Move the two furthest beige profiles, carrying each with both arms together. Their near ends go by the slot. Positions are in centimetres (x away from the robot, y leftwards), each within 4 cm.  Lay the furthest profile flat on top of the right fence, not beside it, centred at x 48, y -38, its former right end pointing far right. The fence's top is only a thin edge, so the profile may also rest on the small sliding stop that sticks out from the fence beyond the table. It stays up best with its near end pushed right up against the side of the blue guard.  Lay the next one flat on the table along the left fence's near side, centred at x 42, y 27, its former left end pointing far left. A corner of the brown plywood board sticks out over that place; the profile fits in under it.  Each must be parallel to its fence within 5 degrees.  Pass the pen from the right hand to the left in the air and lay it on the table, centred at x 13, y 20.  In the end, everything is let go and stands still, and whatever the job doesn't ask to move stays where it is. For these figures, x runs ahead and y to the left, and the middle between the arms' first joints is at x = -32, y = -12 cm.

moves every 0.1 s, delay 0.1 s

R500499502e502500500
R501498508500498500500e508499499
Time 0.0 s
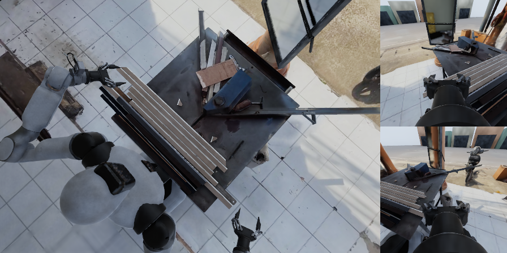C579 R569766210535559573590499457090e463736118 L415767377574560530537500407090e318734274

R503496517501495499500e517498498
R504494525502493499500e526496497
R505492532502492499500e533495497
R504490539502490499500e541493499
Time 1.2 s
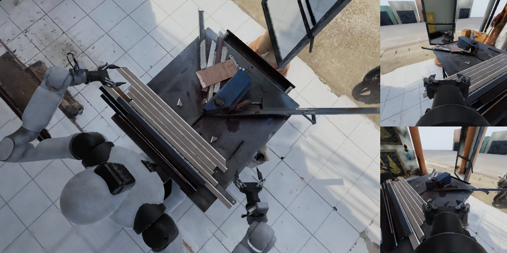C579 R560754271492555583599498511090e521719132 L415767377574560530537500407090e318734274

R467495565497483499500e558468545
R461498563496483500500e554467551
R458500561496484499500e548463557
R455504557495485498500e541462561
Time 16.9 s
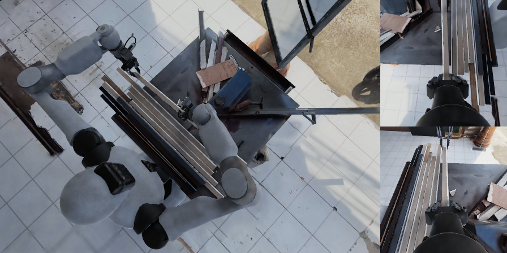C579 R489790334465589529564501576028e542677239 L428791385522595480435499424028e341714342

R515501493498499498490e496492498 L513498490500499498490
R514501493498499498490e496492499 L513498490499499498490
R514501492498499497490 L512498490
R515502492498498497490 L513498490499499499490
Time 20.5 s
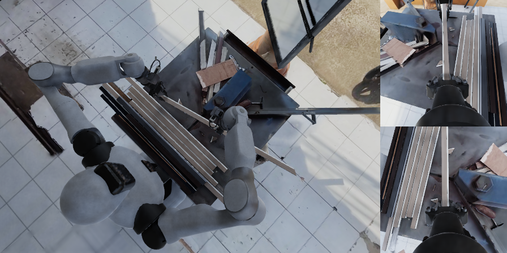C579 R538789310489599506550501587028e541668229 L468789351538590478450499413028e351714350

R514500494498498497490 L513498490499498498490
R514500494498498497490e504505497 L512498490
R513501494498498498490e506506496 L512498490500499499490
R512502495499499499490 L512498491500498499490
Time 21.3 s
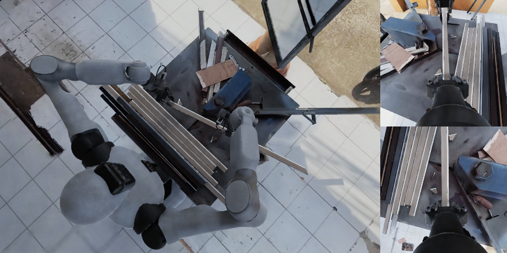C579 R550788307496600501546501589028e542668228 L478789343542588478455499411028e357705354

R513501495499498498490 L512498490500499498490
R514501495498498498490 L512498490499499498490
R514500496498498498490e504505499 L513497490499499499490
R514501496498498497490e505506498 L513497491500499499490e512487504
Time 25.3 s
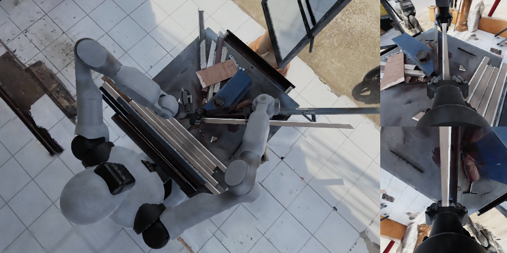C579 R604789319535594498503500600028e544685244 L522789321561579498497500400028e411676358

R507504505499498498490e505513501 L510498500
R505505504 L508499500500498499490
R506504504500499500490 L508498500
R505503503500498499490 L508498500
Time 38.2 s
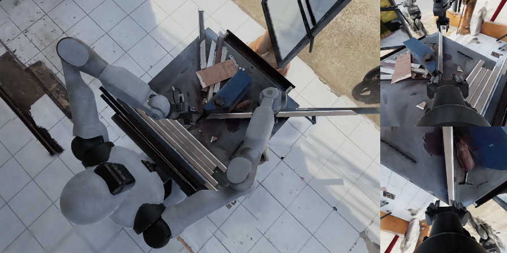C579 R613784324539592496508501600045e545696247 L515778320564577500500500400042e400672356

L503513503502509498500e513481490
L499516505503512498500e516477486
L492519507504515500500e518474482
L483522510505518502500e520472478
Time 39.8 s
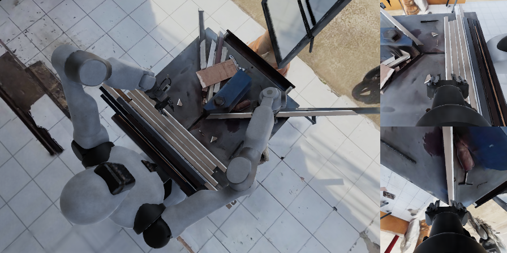C579 R613784324539592496507501600045e546695246 L473794332530590470431499428042e418644330

hold
R500500498e501497498
R498499490500499502500e503490491
R497499478500499504500e505480481
R497499461500500507500e507471470
R490503446500502510500e506464461
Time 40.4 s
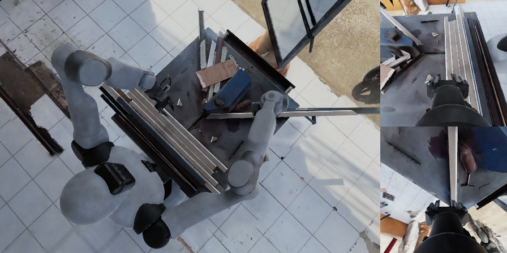C579 R610784317532595498506500600045e547689239 L473794332531590470431499428042e418644330

R483508431501506513500e504460453
R471514419502509517500e501460446
R458518411504513521500e498462440
R444520412506518523500e494466438
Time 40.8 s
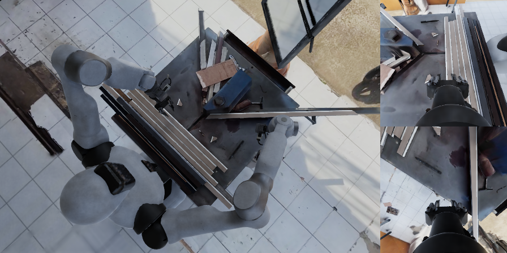C579 R598789288508600501519498598045e547674220 L473794332531590470431499428042e418644330

R432519419508521525500e491472438
R424515433510522526500e489479440
R423510450511523525500e488486444
R427505467510522523500e488491451
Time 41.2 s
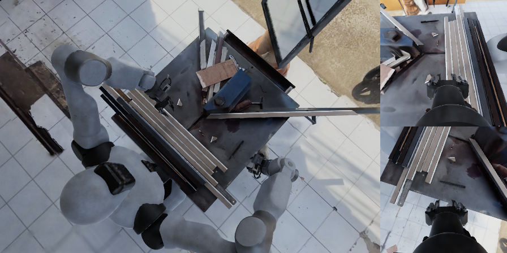C579 R566794260472594522555497584045e543664194 L473794332531590470431499428042e418644330

R436501480509519519500e490496460
R452499489508515514500e492498470
R471498495505509509500e495500482
R488500497502503504500e499501493
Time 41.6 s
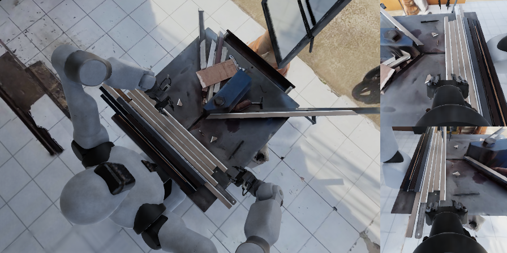C579 R549794256461585536569501573045e540663184 L473794332531590470431499428042e418644330

R498500500
hold
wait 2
R497505502
R494509505
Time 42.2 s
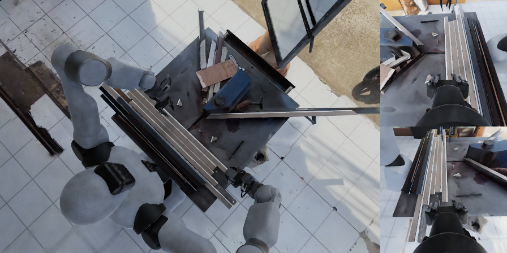C579 R549795256461585537569500572045e540663183 L473794332531590470431499428042e418644330

R490511505499499500500
R492509504
R496509502
R499510500
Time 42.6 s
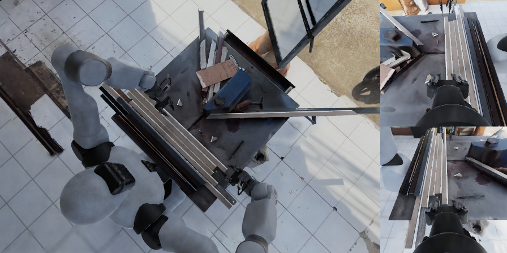C579 R546798258461585536569501573045e542664185 L473794332531590470431499428042e418644330

R500510500
R501509501
R503505502
R504502504
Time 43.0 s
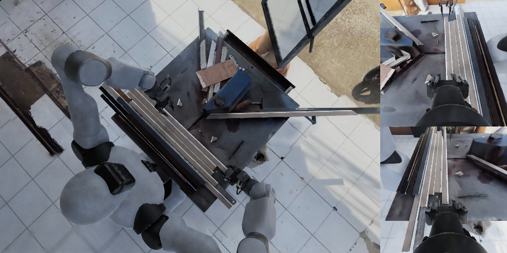C579 R546802258461585535569501573045e543666187 L473794332531590470431499428042e418644330

R507500507
R507500508
R508500508
R508500508
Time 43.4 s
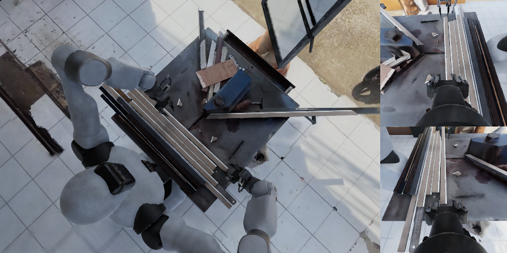C579 R549802261461585536569501573045e545667189 L473794332531590470431499428042e418644330

R509500508
R509500508
R505498504
R501495501
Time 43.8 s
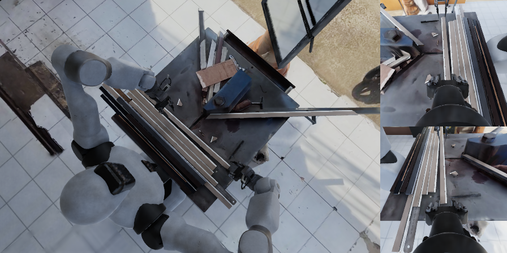C579 R551802263461585536569501573045e545667191 L473794332531590470431499428042e418644330

R498491499
R497490497
R494494502
R490497507
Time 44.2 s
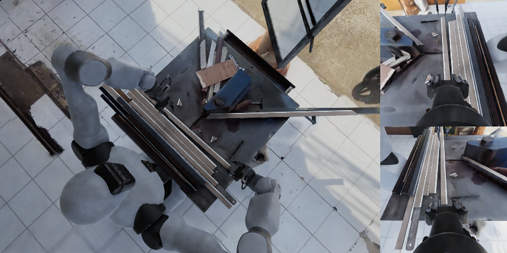C579 R551798263461585536569501573045e544666190 L473794332531590470431499428042e418644330

R488498509
R488498510
R488498510
R488498510
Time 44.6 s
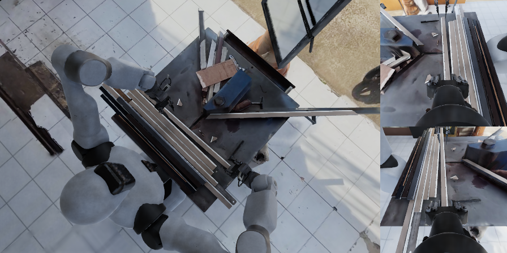C579 R545798268461585536569501573045e543665192 L473794332531590470431499428042e418644330

R488499510
R488499510
R491499507
R491499506
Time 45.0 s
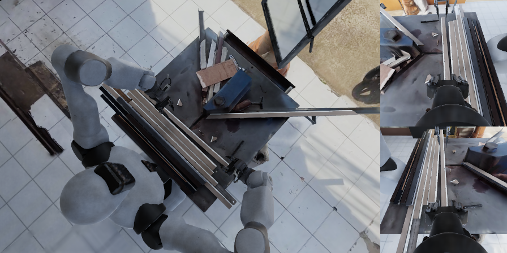C579 R542797271461585536568501573045e543664194 L473794332531590470431499428042e418644330

R490499508
R488499510
R488499510
R487499509
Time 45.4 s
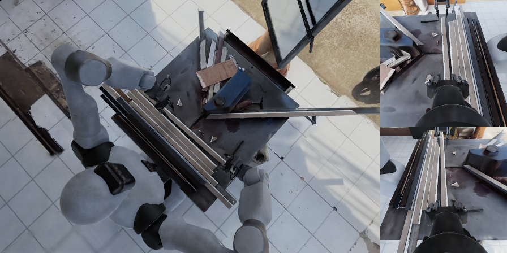C579 R538797274461585536569501573045e542663196 L473794332531590470431499428042e418644330

R487499509
R487499509
R488500509
R492500506
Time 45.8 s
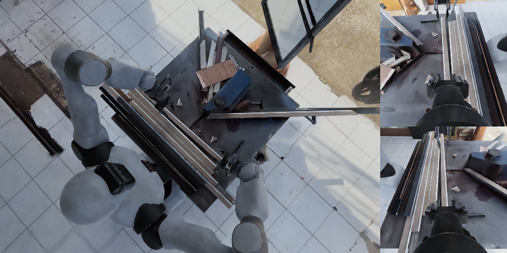C579 R533796278461585536569501573045e542662198 L473794332531590470431499428042e418644330

R492500505
R492500506
R490500507
R492500506
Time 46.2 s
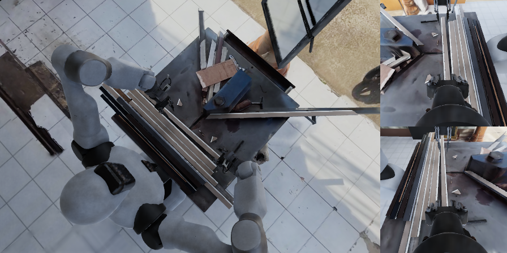C579 R531796281461585536569501573045e542661200 L473794332531590470431499428042e418644330

R492500505
R493500505
R493500505
R494500504
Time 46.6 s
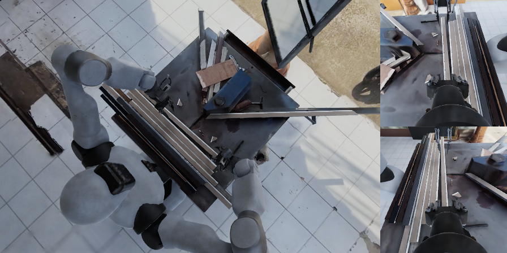C579 R528796283461585536569501573045e541661202 L473794332531590470431499428042e418644330

R495500503
R495500503
R495500503
R495501503
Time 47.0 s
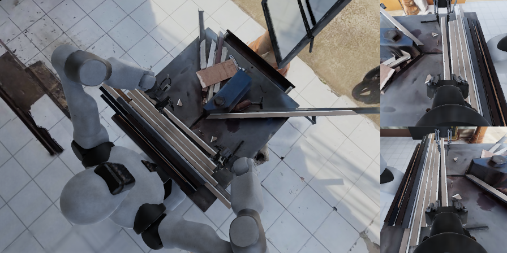C579 R526795284461585536569501573045e541661203 L473794332531590470431499428042e418644330

R496501503
R496500503
R496500503
R495500503
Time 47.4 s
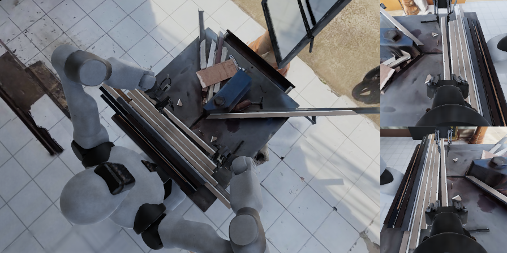C579 R525795285461585536569501573045e541661204 L473794332531590470431499428042e418644330

R495500503
R495500503
R496501503
R497501501
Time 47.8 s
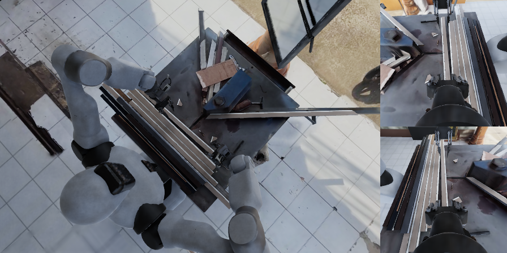C579 R524795287461585536569501573045e541660205 L473794332531590470431499428042e418644330

R498501500
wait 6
R500502500500499500500 L499504499
R500505500500498500500 L498507499500498500500
R500505501 L497509498
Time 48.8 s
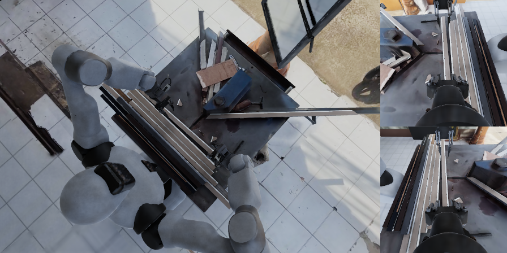C579 R523796286460585535567501574045e541661206 L474795332531590471431500427042e418644330

R501504501500498500500 L497508497500497500500
R501504501 L497507498e494505508
R501504501 L497507497499498501500e493505509
R501503501501499500500 L499505497
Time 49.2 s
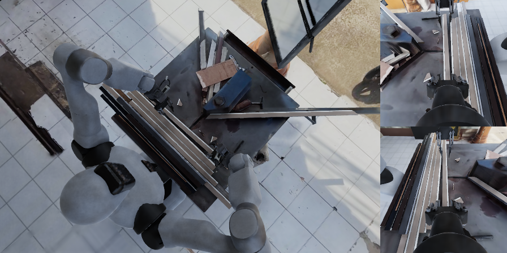C579 R523798286460585534566501575045e542662207 L472798332532591472434500425042e418646332

R501503501 L500504498
R502504500 L500505499
R502504500 L500505499
R502504500 L501505499
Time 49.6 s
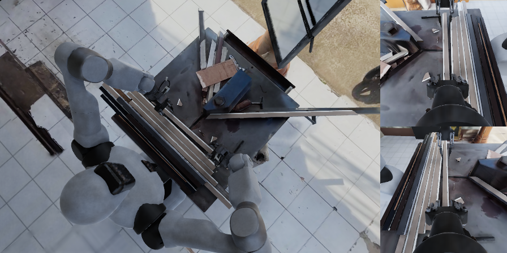C579 R523800287459585534566501576045e543663208 L472800332531591472434499425042e418647334

R502503500 L501503499
R501503500 L500504499
R502504501 L501504499
R502505500 L501505499
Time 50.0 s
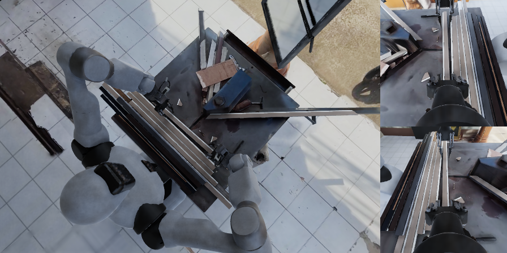C579 R523801286459585534566501575045e543664208 L472801331531591472434499425042e419648335

R502505500 L501505500
R501503500 L500503500
hold
hold
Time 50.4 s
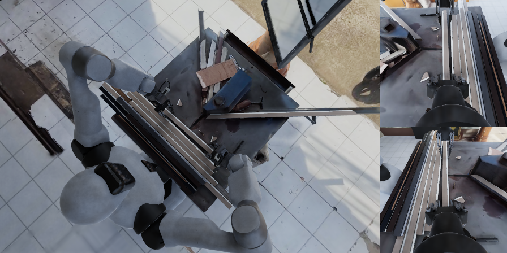C579 R523803286459585534566501575045e544665209 L472802332531591472434499425042e420649336

R501500500500500500491 L500500498500500500495
R501500500500500500491 L499500498500500500494
R501500500500500500460 L499500497500500500460
R501500500500500500462 L499500498500500500462
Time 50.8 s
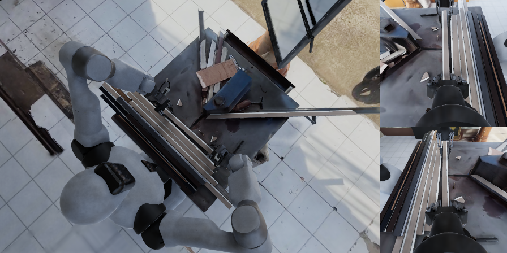C579 R523803287459585535566501575028e544665209 L472802331532591472434500425028e419649336

R501500500500500500472 L499501499500500500473
R500500500500500500472 L500501499500500500473
R500500500500500500472 L499500499500500500473
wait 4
R498495502 L498496502
R496490505 L496491505
R495487507 L495488507
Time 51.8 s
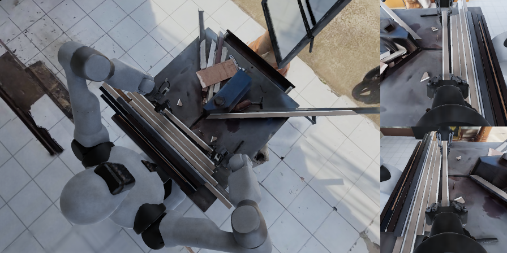C579 R522801287459585534566501575028e543664209 L471801332531591472434499425028e418648335

R495487507 L496487508501501501490
R495487507 L496487508
R495487508500501500490 L497487509
R496489506 L497490508
